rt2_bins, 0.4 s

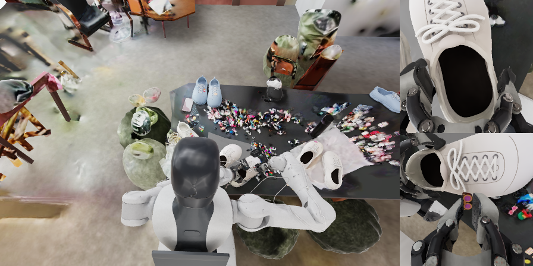R 320 -380 124, 14 41 -90, 58 -77 -26, 13. L 305 -295 62, 31 -64 -70, -90 -43 0, 96. Camera -152 -37 1364, 51 2 -86, 3 -100 0

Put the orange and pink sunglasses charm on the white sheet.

0 125 119 129 126 126 124 255 128 128 128 128 128 128 137
